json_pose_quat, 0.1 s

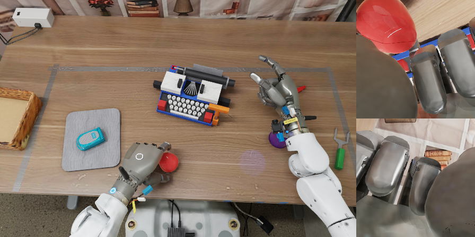R 624 -195 180, 45 89 7, -84 39 38, 95, tips -78 -111 229, -76 -226 228, -30 -138 134, -6 -138 134, 8 -149 123. L 397 61 31, 21 -21 -95, 98 4 21, 65, tips -73 129 223, -75 209 223, -35 150 122, -17 156 123, 5 158 114. Camera 182 13 778, 44 1 -90, 1 -100 -1
{"right": {"position": [0.624, -0.195, 0.180], "rotation": [0.536, -0.237, 0.638, 0.500], "gripper": 0.095, "thumb": [-0.078, -0.111, 0.229], "index": [-0.076, -0.226, 0.228], "middle": [-0.030, -0.138, 0.134], "ring": [-0.006, -0.138, 0.134], "little": [0.008, -0.149, 0.123]}, "left": {"position": [0.397, 0.061, 0.031], "rotation": [0.153, 0.694, 0.703, -0.001], "gripper": 0.065, "thumb": [-0.073, 0.129, 0.223], "index": [-0.075, 0.209, 0.223], "middle": [-0.035, 0.150, 0.122], "ring": [-0.017, 0.156, 0.123], "little": [0.005, 0.158, 0.114]}}

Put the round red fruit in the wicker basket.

{"left": {"gripper": 0.064}}
